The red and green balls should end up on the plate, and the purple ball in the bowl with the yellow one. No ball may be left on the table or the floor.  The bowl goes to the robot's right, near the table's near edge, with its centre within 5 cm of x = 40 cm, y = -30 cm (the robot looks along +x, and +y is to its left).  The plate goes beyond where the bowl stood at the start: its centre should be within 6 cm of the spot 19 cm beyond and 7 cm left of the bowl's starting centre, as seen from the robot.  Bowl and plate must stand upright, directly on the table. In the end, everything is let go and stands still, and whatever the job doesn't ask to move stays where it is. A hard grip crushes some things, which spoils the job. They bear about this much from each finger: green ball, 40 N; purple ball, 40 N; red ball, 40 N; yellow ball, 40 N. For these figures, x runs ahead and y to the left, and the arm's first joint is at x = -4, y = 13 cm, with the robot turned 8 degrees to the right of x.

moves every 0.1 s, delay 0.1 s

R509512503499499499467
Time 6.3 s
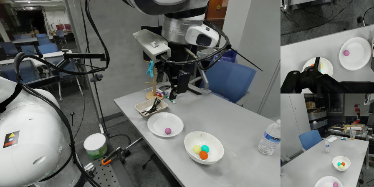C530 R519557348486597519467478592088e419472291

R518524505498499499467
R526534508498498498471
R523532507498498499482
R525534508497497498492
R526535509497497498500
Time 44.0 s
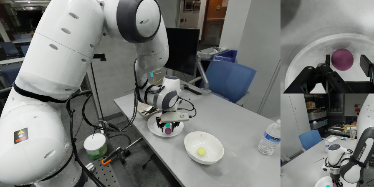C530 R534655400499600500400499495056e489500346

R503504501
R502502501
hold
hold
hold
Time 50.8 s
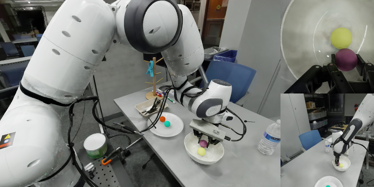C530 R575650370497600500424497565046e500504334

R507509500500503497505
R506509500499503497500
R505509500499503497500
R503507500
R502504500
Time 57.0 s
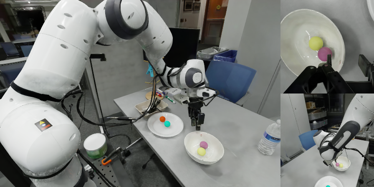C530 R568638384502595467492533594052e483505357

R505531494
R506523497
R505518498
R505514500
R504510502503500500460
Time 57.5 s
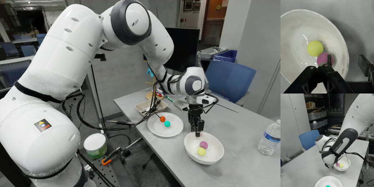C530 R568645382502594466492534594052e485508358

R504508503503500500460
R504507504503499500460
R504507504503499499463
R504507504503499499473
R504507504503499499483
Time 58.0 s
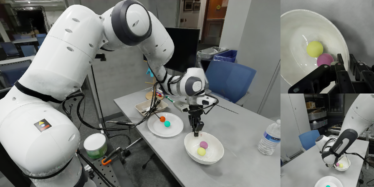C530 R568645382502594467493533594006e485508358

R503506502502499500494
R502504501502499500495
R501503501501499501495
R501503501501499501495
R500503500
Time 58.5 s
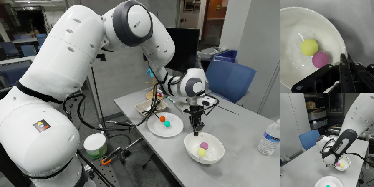C530 R569646382502595469492531595005e486509358

R500503500
R499503500
R499503500
R497498499
R495493498
R495484498
R495475498
R495475498
R495476497
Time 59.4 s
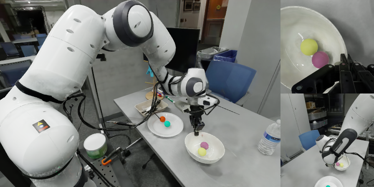C530 R570645383503595470492530595005e486508357

R493480495
R493484494
R492486493
R493486494
R494486495
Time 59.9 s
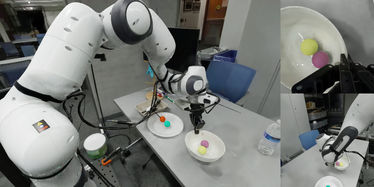C530 R569643383503596470492530595005e485506356

R495489496
R497493497
R499497497
R500501498
R502502499
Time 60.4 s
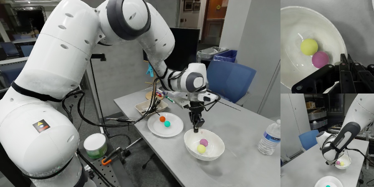C530 R568639382501595470492530595005e484504355

R502502500
R503502500
R503502500
R503502500
R502502501
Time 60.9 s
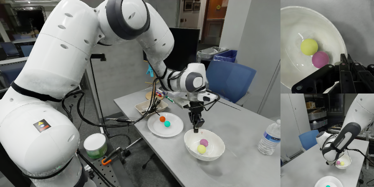C530 R568639381502595469491531595005e484504355

R502502501
R502502502
R506500490
R511498478
R515498465
R517499457
R516499458
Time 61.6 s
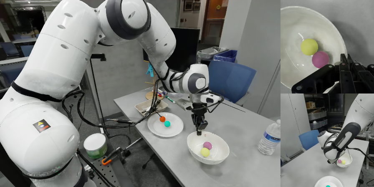C530 R571639373502594467493533594005e485504354

R515499458503499500495
R514497459503498500495
R511496462503498500495
R511495462503498500495
R511495461503498500495
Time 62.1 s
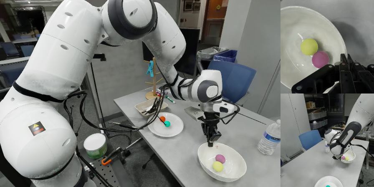C530 R578640356502594466494534594005e489503350

R511494463504498500495
R512495461504498500495
R512495460504498500495
R511495462503498500495
R512495461503498500495
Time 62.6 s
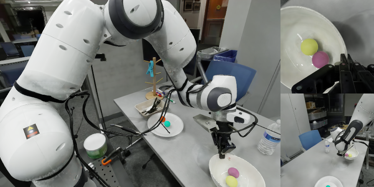C530 R583640340501594466494534594005e493503344

R513495461503498500495
R513495463503498500495
R514497461503498499495
R514498463503498499495
R513500466503497499495
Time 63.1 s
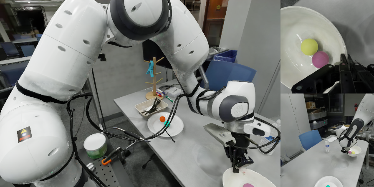C530 R588639325501594467494533594005e496503339

R510500475503497499495
R508507482503498499495
R506512489503498499495
R506515492502498499495
R506516494502498499495
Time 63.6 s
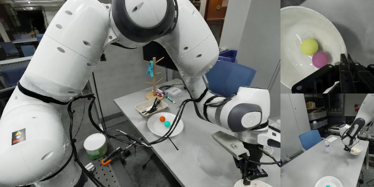C530 R591641316501594467493533594005e499503335

R506514496503498499495
R507513498503498499495
R507512501503498499495
R507512503503498499495
R507512504504498499495
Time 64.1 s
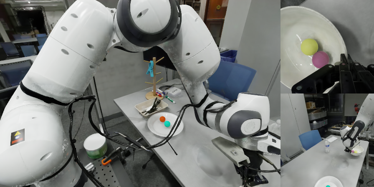C530 R590645314501594466493534594005e501506336

R507511505504498499495
R507508504504499499540
R507506504504499499540
R507504504504499499540
R506505505504499500531
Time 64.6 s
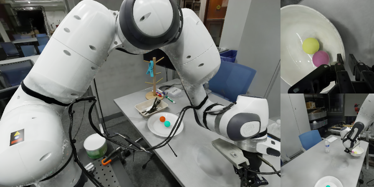C530 R591646314502594466493534594027e501507336

R505505505504499500521
R504505504503499500511
R504505503503499500500
R503504502
R502503502
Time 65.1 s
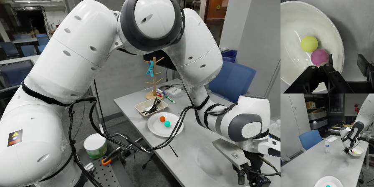C530 R592647314502595468491532594048e502507335

R501501502
hold
hold
hold
hold
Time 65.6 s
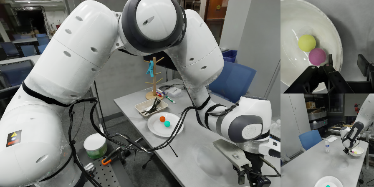C530 R593647315502595469491531595048e501506334

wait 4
R498484505
R498468510
R488455523501500500540
R477447533503500501540
R464458537503500502536
R455472536503501503526
R451486533503502503517
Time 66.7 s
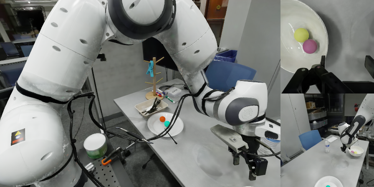C530 R590635328504596473488527596081e496500335

R459493522502503502507
R460495523502503501500
R461495526503503501500
R460495531503502500500
R467494525503502500500
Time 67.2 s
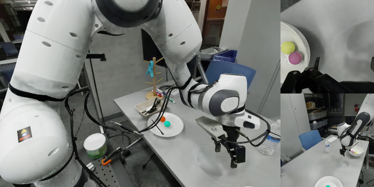C530 R578635338502597476487524596088e489494337

R466493526503502499500
R465493528504503499500
R461494532504503499500
R467494525503503500500
R466494526503502500500
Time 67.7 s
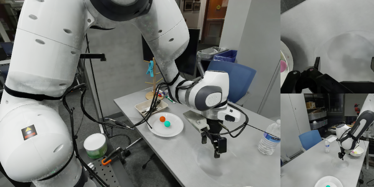C530 R568635350502598479486521597088e485491339

R466494527503502500500
R462494531504502499500
R468494524503503499500
R467494525503503499500
R466493527504503500500
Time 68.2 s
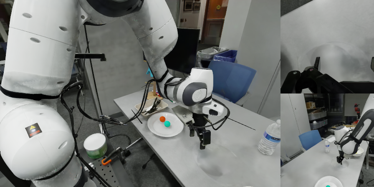C530 R559636361501598482484518597088e480489340

R463494531504503500500
R469494524503503500500
R468494524503502499500
R467494526503502499500
R463494530504502500500
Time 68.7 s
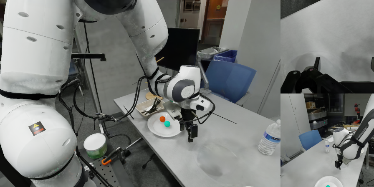C530 R549636372501599486483514598088e477487341

R469494523503503500500
R468494524503503500500
R467494525503503500500
R464494530503503500500
R470494523503503499500
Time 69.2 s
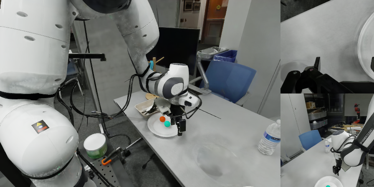C530 R539636383500599490482510598088e473486343

R469494524503502499500
R468494525503502500500
R464494529503502500500
R470494522503503500500
R470497523503503500500
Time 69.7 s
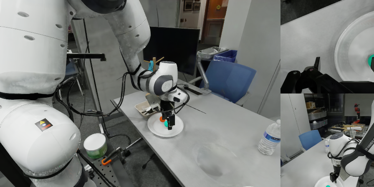C530 R529636395500600493481507598088e470486345

R469499524503503500500
R467500526503503500500
R472501522502503499500
R475504519502502499500
R480507515502503499500
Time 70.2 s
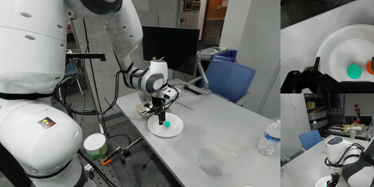C530 R519637405500600497480503598088e467486348

R483509513502503500500
R485509511501503500500
R487508510
R489507509
R491506509
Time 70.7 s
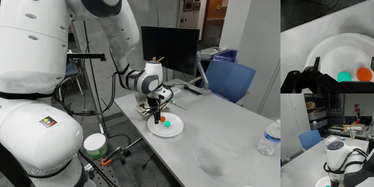C530 R514639409499600499480501598088e466487350

R492505510501503500500
R493505510501503500500
R493505510
R494504507
R496503505
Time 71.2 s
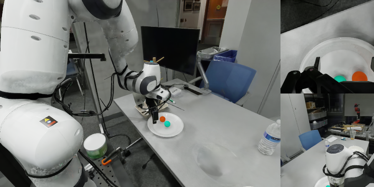C530 R512641411499600500480500598088e466488351

R497502504
R497501503500503499500
R497501503500503499500
R498501502
hold
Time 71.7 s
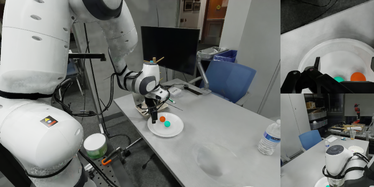C530 R511641413499600500482500598088e466488352

hold
hold
R502500499
R502500499
R502500499
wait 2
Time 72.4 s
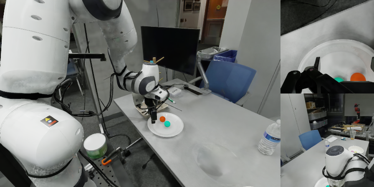C530 R511641413500600500483500599088e466489352

hold
hold
hold
R487507498
R474515496
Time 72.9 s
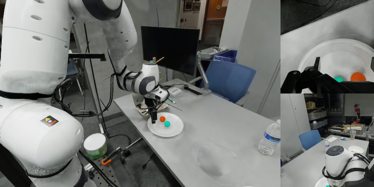C530 R511641413500600500482500598088e466489353

R464520494
R468528493
R476534494
R487539495
R493542497
